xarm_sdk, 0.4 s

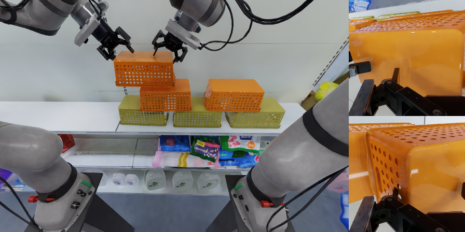R 451 9 366, 4 53 -85, 0 85 53, 88. L 441 170 381, 2 -57 -82, 6 82 -57, 88. Camera -210 -63 643, 72 2 -69, 2 -100 -1
right.set_servo_cartesian([450.5, 9.3, 365.7, 147.9, 2.1, 178.8])
right.set_gripper_position(850)
left.set_servo_cartesian([440.7, 170.1, 380.7, -145.3, 3.0, 178.1])
left.set_gripper_position(850)

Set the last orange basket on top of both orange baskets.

right.set_servo_cartesian([434.2, -45.3, 380.2, 143.6, 1.7, 180.6])
left.set_servo_cartesian([434.7, 63.7, 381.3, -143.7, 1.8, 178.2])
